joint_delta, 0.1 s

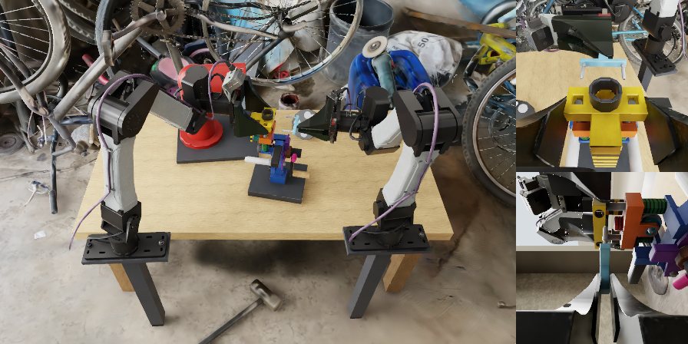R joints 7 87 23 62 -71 87, 239 -128 644, 20 98 -1, 0 -1 -100, 10. L joints -33 106 52 59 70 -6, 261 -33 651, -24 -97 3, -97 24 1, 78. Camera -578 26 1402, 66 -3 -75, -4 -100 0

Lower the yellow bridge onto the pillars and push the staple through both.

R505504504502505500490 L501500501506500504459
